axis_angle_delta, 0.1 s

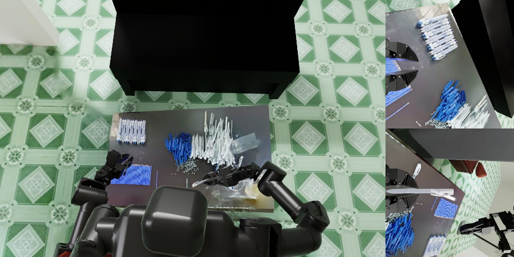R 234 -101 171, -20 84 -51, 89 37 26, 8. L 317 290 149, 60 -30 -74, -45 -89 0, 16. Camera 80 -37 1467, 30 1 -95, 8 -100 1

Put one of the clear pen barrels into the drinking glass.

right position: 0.1 -3.3 1.3; rotation: 0.58 0.35 -0.74 8.1; gripper: 0.0
left position: 0.0 0.0 0.0; rotation: -0.98 0.17 0.14 0.1; gripper: 1.6
